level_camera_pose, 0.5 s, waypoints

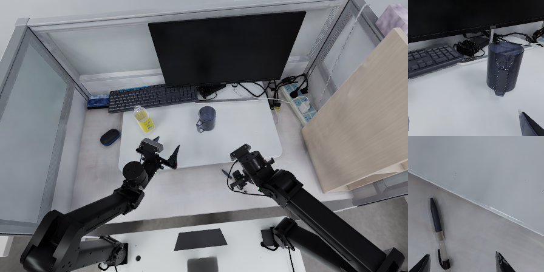R 138 742 241, -16 86 48, 86 -12 50, 52. L -156 715 336, 43 14 89, 90 -2 -43, 87. Camera 881, -2 89 46, 100 2 0
R534686310484586548586488550052 L461679334543514589590498457087

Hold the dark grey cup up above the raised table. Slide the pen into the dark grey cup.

R525686308496598520575490565045 L478687347562512577578499438087
